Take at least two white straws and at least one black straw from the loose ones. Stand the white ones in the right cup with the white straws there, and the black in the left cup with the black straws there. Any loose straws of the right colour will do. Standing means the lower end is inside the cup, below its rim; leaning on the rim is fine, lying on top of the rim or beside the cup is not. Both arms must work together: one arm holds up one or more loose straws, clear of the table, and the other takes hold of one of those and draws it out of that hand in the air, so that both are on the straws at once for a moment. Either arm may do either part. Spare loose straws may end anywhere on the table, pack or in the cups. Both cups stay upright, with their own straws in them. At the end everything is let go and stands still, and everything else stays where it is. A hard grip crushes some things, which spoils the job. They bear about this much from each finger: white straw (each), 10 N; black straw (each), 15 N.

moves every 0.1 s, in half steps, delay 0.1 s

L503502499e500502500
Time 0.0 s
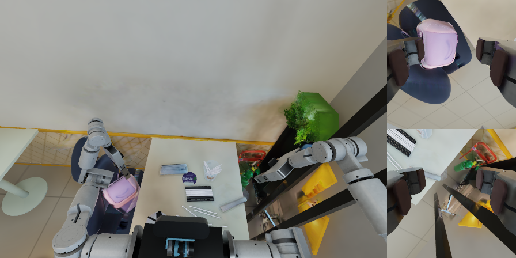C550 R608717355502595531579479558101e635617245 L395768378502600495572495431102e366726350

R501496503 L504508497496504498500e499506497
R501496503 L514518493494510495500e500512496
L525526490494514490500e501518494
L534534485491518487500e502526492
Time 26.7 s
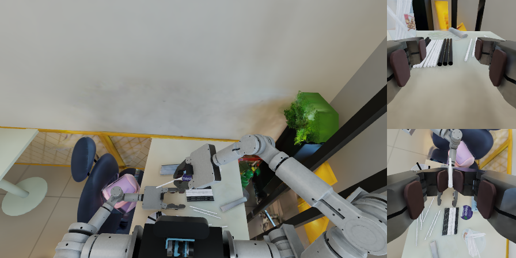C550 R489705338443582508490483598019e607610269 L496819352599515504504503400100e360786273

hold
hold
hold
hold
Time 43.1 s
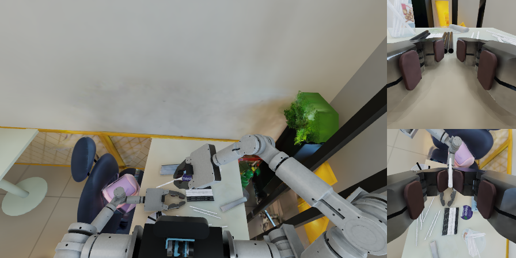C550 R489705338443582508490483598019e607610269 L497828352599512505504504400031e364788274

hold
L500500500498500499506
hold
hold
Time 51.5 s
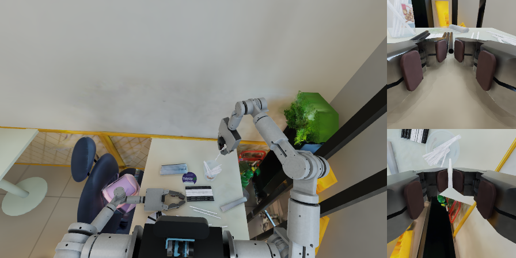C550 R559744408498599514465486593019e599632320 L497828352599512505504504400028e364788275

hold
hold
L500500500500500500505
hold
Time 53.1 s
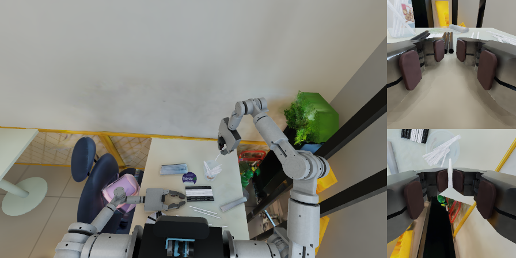C550 R559744408498599514465486593019e599632320 L497828352599512505504504400029e364788275

hold
hold
hold
hold
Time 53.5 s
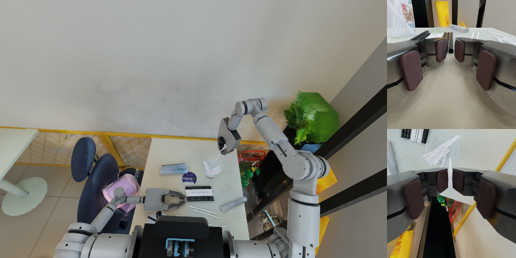C550 R559744408498599514465486593019e599632320 L497828352599512505504504400028e364788275

hold
hold
L500500500500500500505
hold
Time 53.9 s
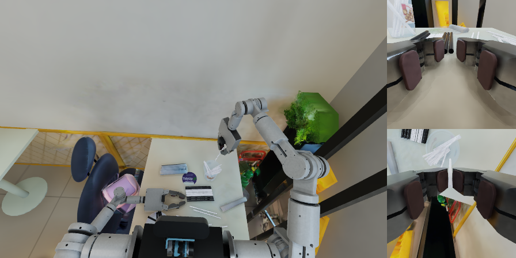C550 R559744408498599514465486593019e599632320 L497828352599512505504504400032e364788275

hold
L500500500500500500506
hold
hold
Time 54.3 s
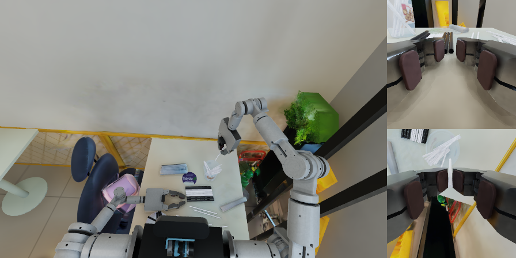C550 R559744408498599514465486593019e599632320 L497828352599512505504504400028e364788275

L500500500500500500506
hold
hold
L500500500500500500506
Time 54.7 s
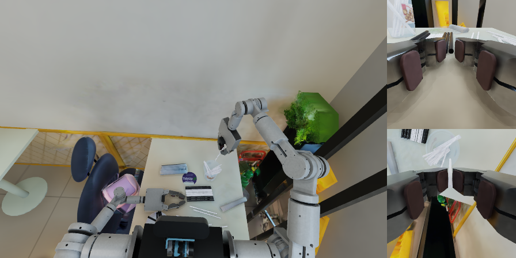C550 R559744408498599514465486593019e599632320 L497828352599512505504504400029e364788275

hold
hold
hold
hold
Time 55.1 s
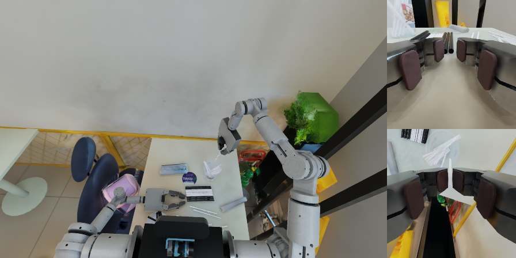C550 R559744408498599514465486593019e599632320 L497828352599512505504504400029e364788275

hold
hold
hold
hold
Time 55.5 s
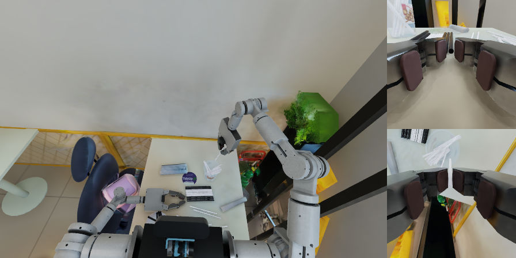C550 R559744408498599514465486593019e599632320 L497828352599512505504504400028e364788275

hold
hold
L500498500500500500506
hold
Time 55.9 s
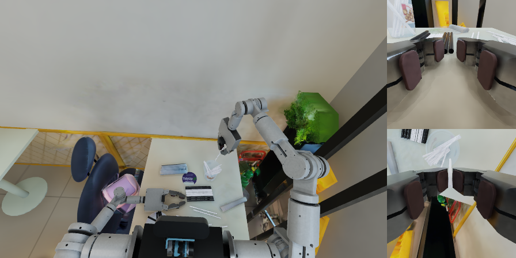C550 R559744408498599514465486593019e599632320 L497828352599512505504504400032e364788275

hold
L500500500500500500506
hold
hold
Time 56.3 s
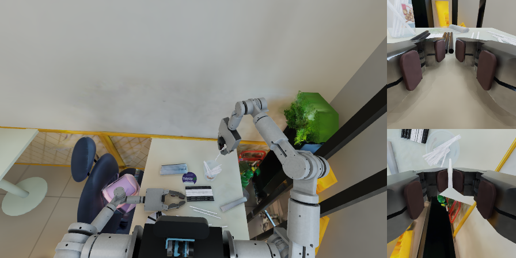C550 R559744408498599514465486593019e599632320 L497828352599512505504504400027e364788275

L500500500500500500506
hold
hold
hold
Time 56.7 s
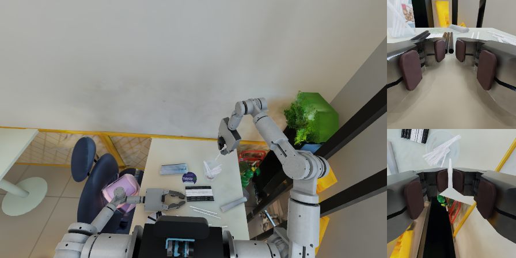C550 R559744408498599514465486593019e599632320 L497828352599512505504504400031e364788275

hold
hold
hold
hold
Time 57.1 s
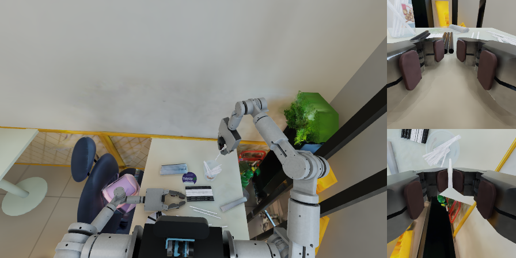C550 R559744408498599514465486593019e599632320 L497828352599512505504504400029e364788275

hold
hold
hold
L500500500500500500506
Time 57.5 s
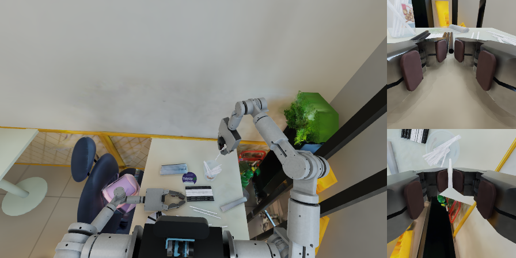C550 R559744408498599514465486593019e599632320 L497828352599512505504504400028e364788275

hold
hold
L500500500500500500506
hold
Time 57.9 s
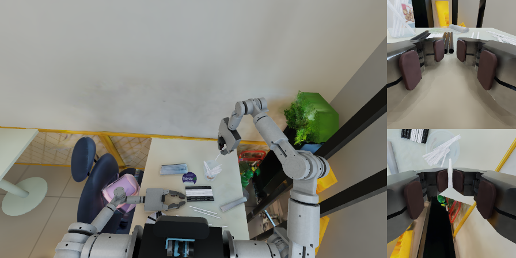C550 R559744408498599514465486593019e599632320 L497828352599512505504504400031e364788275

hold
L500500500500500500505
hold
hold
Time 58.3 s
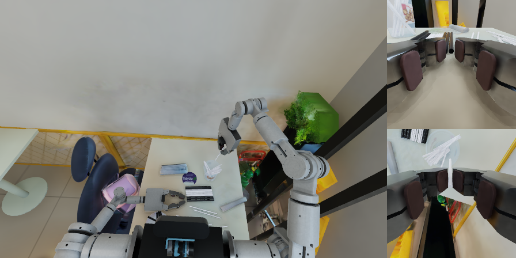C550 R559744408498599514465486593019e599632320 L497828352599512505504504400028e364788275

hold
hold
hold
hold
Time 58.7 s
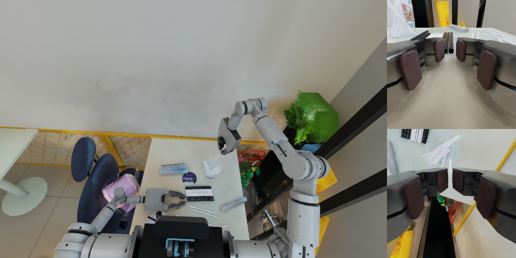C550 R559744408498599514465486593019e599632320 L497828352599512505504504400031e364788275

hold
L500500500500500500505
hold
hold
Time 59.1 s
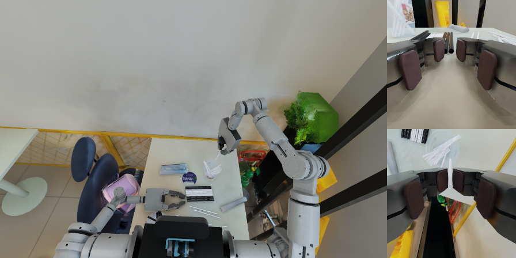C550 R559744408498599514465486593019e599632320 L497828352599512505504504400028e364788275

R500512500 L500500500500500500506
R500524500 L501502498
R500528500 L502502496
R500528500499500497500 L502502496500500500506
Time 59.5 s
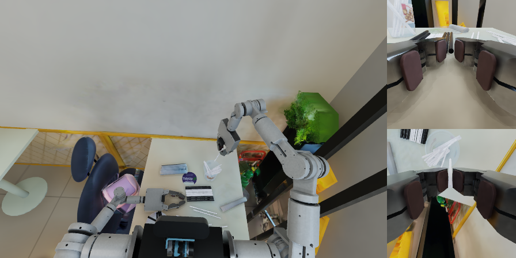C550 R558747408498599514465486592019e599633320 L497828352599512505504504400029e364788275

R500530500 L504500497
R500530500 L504500497
R498524499499500497500 L501502498500500500506
R498524499 L503502499
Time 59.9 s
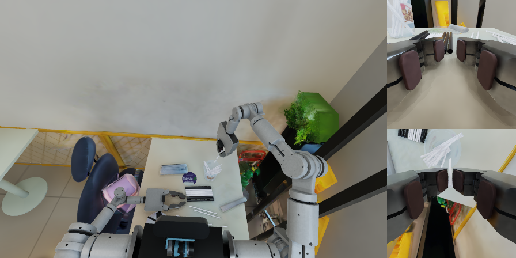C550 R558753408499599514465487593019e598634322 L498828352599512505504504400030e364788274

R497528501 L504500500
R500530500499500497500 L504500500
R500528500 L504500500
R497528501 L506500501
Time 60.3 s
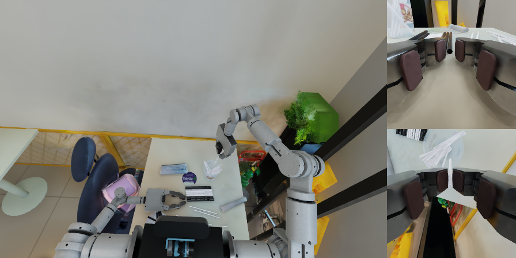C550 R558758408501599513465488593019e597636323 L498828352599512505504504400029e364788274

R498530499498500499500 L506500501
R500518500
R498518499499500497500 L504500500
R497524501 L507500499
